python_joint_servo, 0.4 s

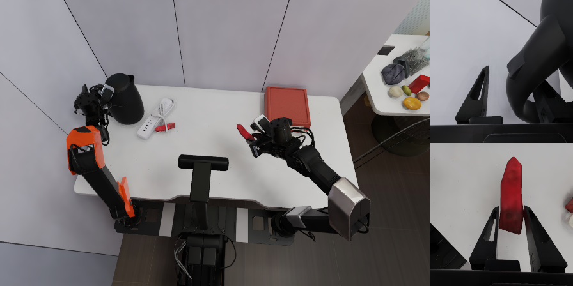R joints 37 75 -68 31 3 -4, 243 -140 222, 58 50 -64, 66 -75 1, 29. L joints 21 100 -45 -50 4 55, 435 514 201, 89 45 -13, 14 -53 -84, 48. Camera -181 -24 961, 47 2 -88, 7 -100 2
right.servo_j([0.645, 1.311, -1.192, 0.542, 0.056, -0.070])
right.gripper.move(0.029)
left.servo_j([0.369, 1.747, -0.786, -0.874, 0.074, 0.965])
left.gripper.move(0.048)

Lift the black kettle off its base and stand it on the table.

right.gripper.move(0.000)
left.servo_j([0.367, 1.750, -0.783, -0.878, 0.081, 0.963])
left.gripper.move(0.000)
